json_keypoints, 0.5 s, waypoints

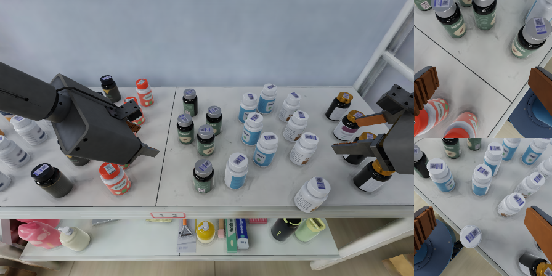R 394 -228 228, 53 37 -76, 67 -73 11, 68. L 437 128 164, 38 -41 -83, -78 -62 -6, 68. Base. Head 0 49. Camera 185 1 453, 66 0 -75, 1 -100 0
{"right": {"points": [330.5, -272.3, 319.4, 364.1, -195.6, 222.8, 423.3, -260.0, 232.3]}, "left": {"points": [390.7, 177.0, 263.1, 402.3, 100.7, 161.3, 471.2, 155.2, 166.2]}, "base": [0.0, 0.0, 0.000], "head": [0.000, 0.850]}

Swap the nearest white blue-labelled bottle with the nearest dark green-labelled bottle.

{"right": {"points": [372.2, -192.1, 282.3, 383.9, -110.8, 184.4, 454.2, -163.6, 188.6]}, "left": {"points": [393.1, 109.6, 240.0, 390.7, 27.1, 142.4, 466.3, 72.0, 142.2]}, "base": [-0.1, 0.0, 0.000], "head": [0.000, 0.847]}
